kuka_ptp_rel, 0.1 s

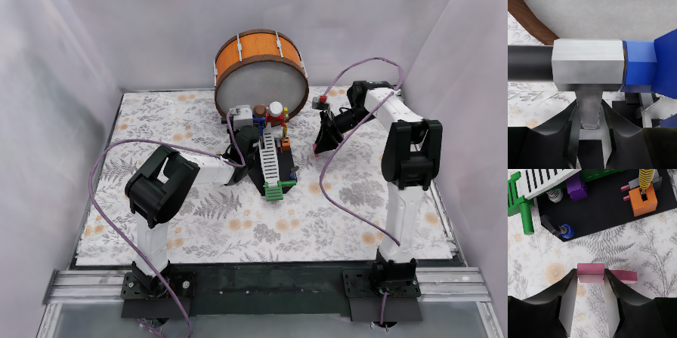R joints 3 130 108 -73 -55 -72, 406 -166 97, -9 81 -57, 94 -12 -32, 27. L joints -38 116 62 32 -41 -16, 466 80 89, 95 10 -29, 10 -99 0, 19. Camera -126 23 853, 51 2 -86, 0 -100 -2

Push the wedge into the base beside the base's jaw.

R: PTP_REL {A1 0.25, A2 0.72, A3 0.26, A4 0.67, A5 -1.57, A6 -1.96}
R: GRIP(0.0)
L: GRIP(0.0)
